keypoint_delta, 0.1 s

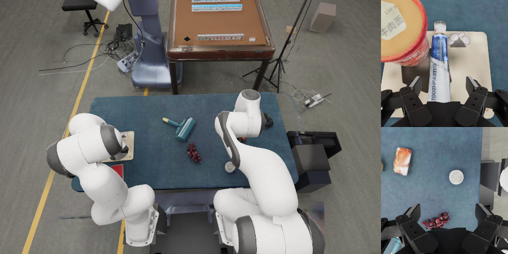R 208 931 478, -2 100 -4, -2 -4 -100, 85. L -513 1149 543, -4 90 44, 99 -1 11, 70. Camera 1238, -2 86 50, 100 2 0

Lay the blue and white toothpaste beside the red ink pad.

L491531513501500500501501499
